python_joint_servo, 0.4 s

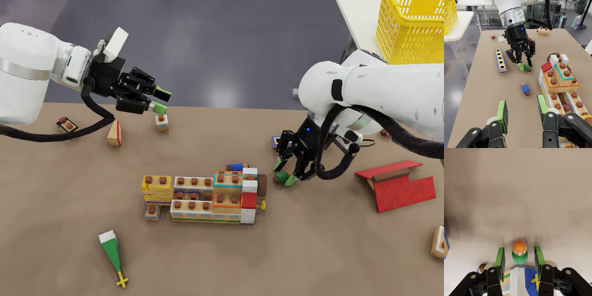R joints 4 25 11 -109 29 122 56, 539 -165 19, -26 43 -87, -86 -52 0, 45. L joints 1 19 -7 -105 -69 105 114, 603 127 196, -7 -91 -40, -99 1 16, 45. Camera 12 -32 778, 62 3 -78, 4 -100 0
right.servo_j([0.062, 0.432, 0.195, -1.910, 0.501, 2.128, 0.983])
right.gripper.move(0.045)
left.servo_j([0.022, 0.339, -0.125, -1.826, -1.201, 1.834, 1.982])
left.gripper.move(0.045)

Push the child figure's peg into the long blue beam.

right.servo_j([0.061, 0.429, 0.194, -1.914, 0.506, 2.132, 0.987])
right.gripper.move(0.005)
left.gripper.move(0.044)
